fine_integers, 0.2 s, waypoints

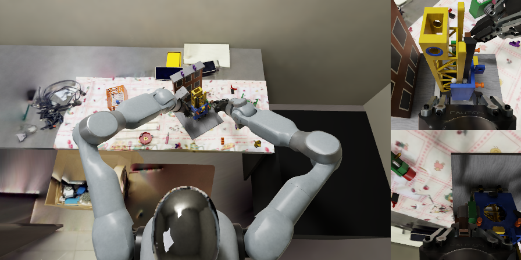R 677 -123 110, 60 39 -70, -53 85 2, 17. L 637 -20 85, 27 -43 -86, -85 -52 0, 38. Camera -1 -19 1221, 43 -1 -90, -2 -100 0
67689,-12259,11004,-6402,22712,2953,1738,63701,-1968,8461,24488,-13664,6685,3792

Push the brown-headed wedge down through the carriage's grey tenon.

67724,-12286,10910,-6402,22712,2953,2869,63724,-2004,8487,24496,-13666,6676,4844
